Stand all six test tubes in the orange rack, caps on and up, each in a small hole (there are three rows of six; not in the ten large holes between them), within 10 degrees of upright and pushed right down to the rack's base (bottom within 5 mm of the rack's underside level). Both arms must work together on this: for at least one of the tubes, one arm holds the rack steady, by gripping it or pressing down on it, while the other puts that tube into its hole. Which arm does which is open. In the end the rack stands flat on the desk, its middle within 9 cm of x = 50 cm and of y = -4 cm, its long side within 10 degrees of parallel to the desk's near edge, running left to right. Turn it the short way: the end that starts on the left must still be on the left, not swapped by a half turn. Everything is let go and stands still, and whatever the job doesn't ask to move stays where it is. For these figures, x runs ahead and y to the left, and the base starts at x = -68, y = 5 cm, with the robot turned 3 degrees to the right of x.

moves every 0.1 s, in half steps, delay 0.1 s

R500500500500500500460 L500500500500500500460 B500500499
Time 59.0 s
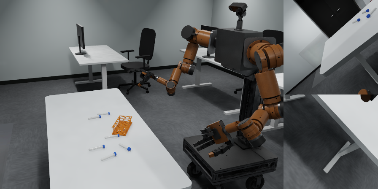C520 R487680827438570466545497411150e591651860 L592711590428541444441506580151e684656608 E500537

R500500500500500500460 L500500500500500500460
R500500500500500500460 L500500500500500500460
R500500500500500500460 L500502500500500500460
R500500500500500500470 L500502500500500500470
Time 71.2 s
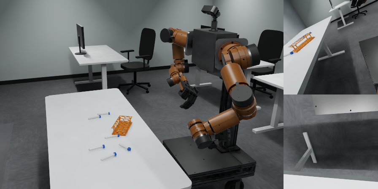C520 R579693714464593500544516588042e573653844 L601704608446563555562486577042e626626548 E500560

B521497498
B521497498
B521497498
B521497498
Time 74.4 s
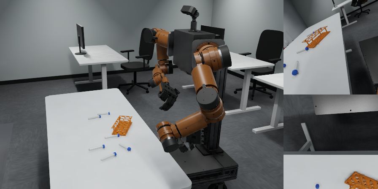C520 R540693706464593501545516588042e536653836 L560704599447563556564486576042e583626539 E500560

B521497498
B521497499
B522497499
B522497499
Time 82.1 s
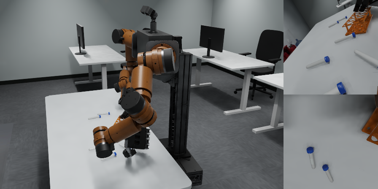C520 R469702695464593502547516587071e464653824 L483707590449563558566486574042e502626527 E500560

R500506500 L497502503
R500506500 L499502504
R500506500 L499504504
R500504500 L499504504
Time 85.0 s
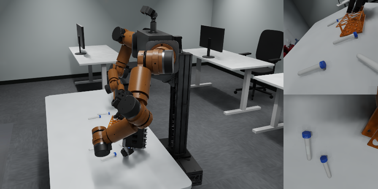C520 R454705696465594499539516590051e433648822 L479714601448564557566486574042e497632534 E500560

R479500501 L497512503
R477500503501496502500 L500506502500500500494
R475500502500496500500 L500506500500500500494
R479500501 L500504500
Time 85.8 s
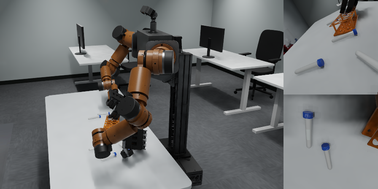C520 R445705697464593496533517593051e416640819 L479716601448563558566486574028e497633536 E500560

R475500502500494500500 L500490500500500500491
R477502501 L500492500
R479502501501496502500 L500488500
R475500502500496500500 L500482500
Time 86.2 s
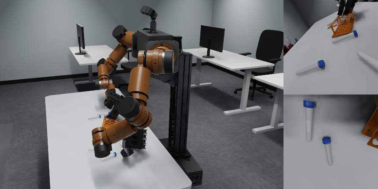C520 R441705697465594495530516594051e410635817 L479713602448563558566486574020e497632534 E500560

R471500501500494502500 L500480498
R471500501500494502500 L500480498e498484485
R469500501500494502500 L500480498
R468500503 L500480498
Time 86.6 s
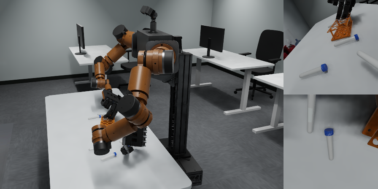C520 R435705698465594493526516595051e405629815 L479709601448563558566486574020e497629532 E500560

R475500502500496500500 L500484500
R477502501500494500500 L498484501500498498500
R471502501501494502500 L495482505501496496500
R469500501500496502500 L493482504503496495500
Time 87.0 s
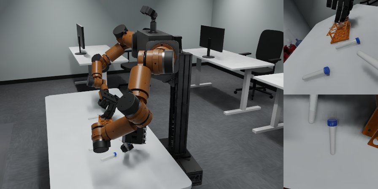C520 R430705698466594493523516596051e401624812 L479705602449564557564485575020e497628531 E500560

R469500501500496502500 L493482504503494495500
R471500501500494500500 L495482505501494496500
R482500500 L497490503
R481502502500496502500 L495490503501498496500
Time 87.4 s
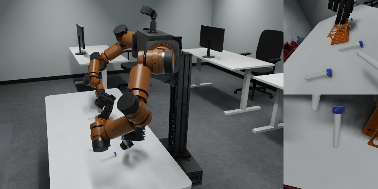C520 R424705698466593491520516597051e398620810 L477702603449565556561482577020e496627530 E500560

R475500502 L495484505501496494500
R469500501501496502500e497492497 L495480505501496496500
R471500501500494500500 L495480505501496496500e494488492
R471500499500494500500 L495482505503494495500
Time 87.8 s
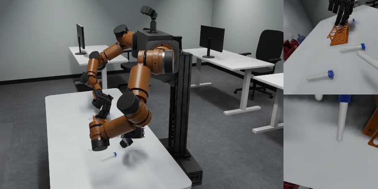C520 R419705698466594490516516597051e397618809 L476698604449566555558479579020e496627530 E500560

R482502500 L496490501
R482500500500496502500 L495490503500498498500
R477500501 L492484506501496496500
R473500502500496502500 L492482506501496496500
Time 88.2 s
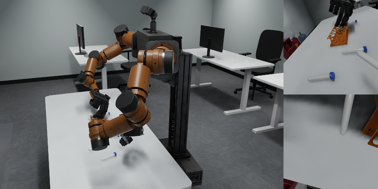C520 R414705699466593489514516598051e397617807 L475695605450567555555476580020e495626529 E500560

R475500502500494500500 L495484505501496496500
R475502500500494500500 L495486505501496496500
R478502499 L495488505501496496500
R486500499 L495492503e491490496
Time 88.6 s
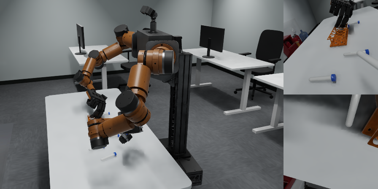C520 R409705699467593488510516598051e397616804 L474692606450568553552474582020e494625529 E500560

R488500499500498500500 L495492503e489488495
R487500501500496500500 L495490503500498498500
R485500501 L497490503503498497500
R485502501500498500500 L497492503
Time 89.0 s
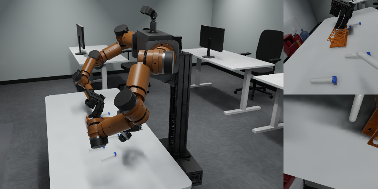C520 R406705699467593487508516598051e397615803 L473690607451569554551472582020e493624529 E500560

R488502499500496500500 L495494503500498498500
R490500500 L498494501
R492500500 L498494501500498498500
R492500500 L498494501
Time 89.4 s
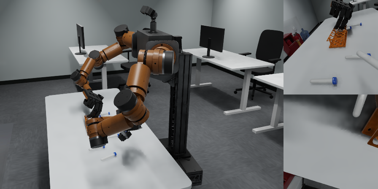C520 R404705699467593487507516598051e398616801 L473688607451569553549472582020e493624529 E500560

R492502500500498500500 L498496501
R494502501 L498496501500498498500
R494500501 L498496501
R496500501500498500500 L498496501e493490496
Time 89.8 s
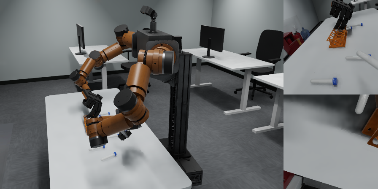C520 R402705699467594487506516598051e399616800 L472687607451570553548471583020e493624528 E500560

R496502499e503496486 Le493490496
R496502499 L500498500
R494502501 L500498502
R496500501 L498496501500498498500
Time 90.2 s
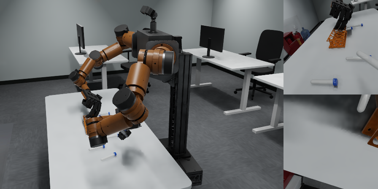C520 R401705699467593486505516599051e399615798 L472687608451570553548471583020e492623528 E500560

R496500501500498502500 L498496501
R496500499
R496500499 L500498500
R498502500 L500496500
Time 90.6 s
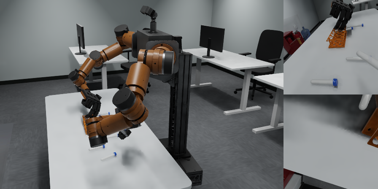C520 R400705699467593486504517599051e400616798 L472686608451570553547470583020e492622528 E500560

R500506500 L500496500
R500506500 L500496500
R500504500
hold
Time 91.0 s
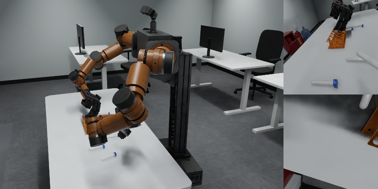C520 R400706699467593486504517598051e400616797 L472685608451570553547470583020e492622528 E500560

hold
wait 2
L496500507500498498500e501504502
L488504526502490499500e504514509
L479510551505482497500e512528517
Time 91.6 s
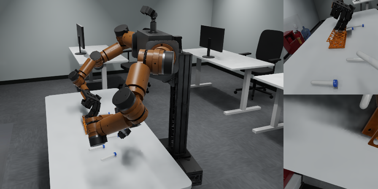C520 R400706699467593486504517598051e401616797 L470686611450570551544469585020e493624529 E500560

L472512573506474493500e516540529
L459508591506466491500e522550536
L451504601510458486500e530556546
L442498609513450479500e536560554
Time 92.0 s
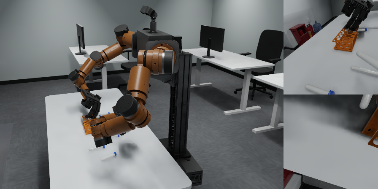C520 R400706699467593486504517598051e401616797 L461688629443572540518463591020e497634537 E500560

L438490610515446471500e542562564
L432482603517442463500e546560571
L426476591519440457500e551554576
L426474577525440450500e554550583
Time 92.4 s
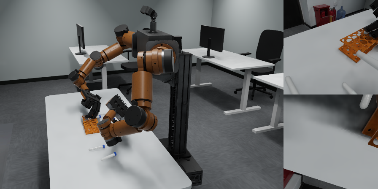C520 R400706699467593486504517598051e401616797 L446685651451583525466455583020e507645551 E500560

L425476562528440445500e555542586
L429480544529442441500e555534586
L433482529533444440500e555524586
L440488516535448443500e552518583
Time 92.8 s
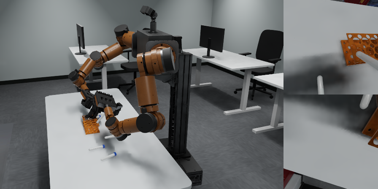C520 R400706699467593486504517598051e401616797 L430680661480593529418468547020e518653569 E500560

L450494504534454445500e545510577
L458500496531460448500e539504569
L465504491529466456500e532500561
L474504489525472467500e525498549
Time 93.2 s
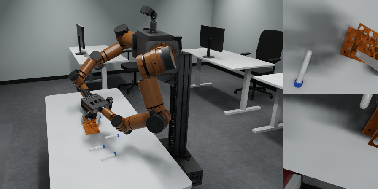C520 R400706699467593486504517598051e401616797 L420680660504587549401497513020e526655584 E500560

L482504491516480475500e518498535
L491504496510488486500e512498519
L496502499503494495500e504500507
hold
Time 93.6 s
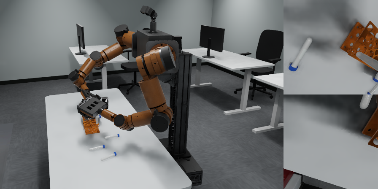C520 R400706699467593486504517598051e401616797 L418681659509582557400508503020e529654589 E500560

hold
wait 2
L504510501500502502500
L506520501499502504500
L502518500
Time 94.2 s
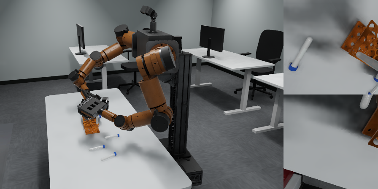C520 R400706699467593486504517598051e401616797 L418683659508582556400507504020e529654590 E500560

L500514500
L500516500
L500518500
L498522500
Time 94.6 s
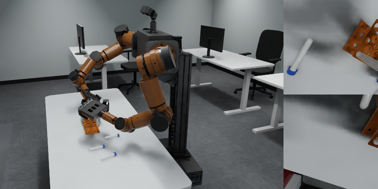C520 R400706699467593486504517598051e401616797 L419686659508582557400507504020e529654591 E500560

L498526500
L498524500
L500524502
L500526502
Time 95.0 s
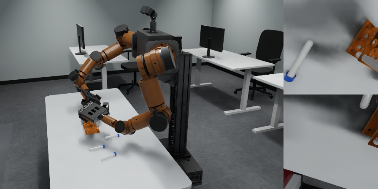C520 R400706699467593486504517598051e401616797 L418692660508582556400507504020e527654593 E500560

L500522500
L498520500
L498520500
L498510500500500500517
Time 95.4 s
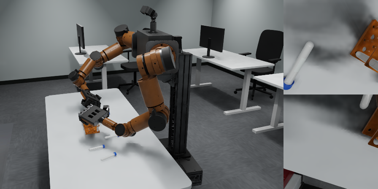C520 R400706699467593486504517598051e401616797 L418696660508582557400507504020e525655594 E500560

L500502500500500500517
hold
hold
hold
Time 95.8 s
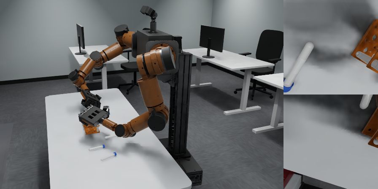C520 R400706699467593486504517598051e401616797 L418696660508582557400507504036e525655594 E500560

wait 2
L502492499
L504484499
L502464500
L500444500
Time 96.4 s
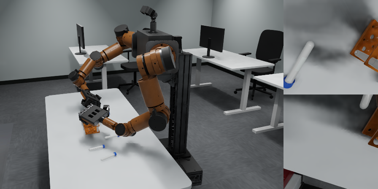C520 R400706699467593486504517598051e401616797 L419692660508582557400507504036e528654592 E500560

L514430485500500500506
L526424471500500502506
L517458481
L505492495
